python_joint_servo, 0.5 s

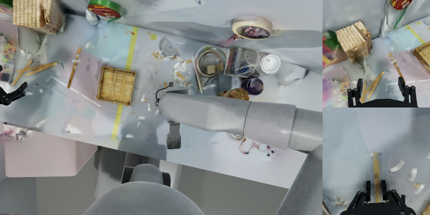R joints 85 15 -123 -100 -22 -14 56, 286 -21 14, 0 0 -100, -30 95 0, 20. L joints 44 20 -57 -119 -13 27 -67, 262 427 178, 75 -30 -59, -39 -92 -3, 71. Camera 300 60 848, -5 -8 -100, 20 -98 6
right.servo_j([1.479, 0.264, -2.142, -1.752, -0.383, -0.247, 0.984])
right.gripper.move(0.020)
left.servo_j([0.764, 0.351, -1.001, -2.069, -0.222, 0.468, -1.177])
left.gripper.move(0.071)

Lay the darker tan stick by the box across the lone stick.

right.servo_j([1.559, 0.365, -2.133, -1.875, -0.357, -0.259, 1.013])
right.gripper.move(0.025)
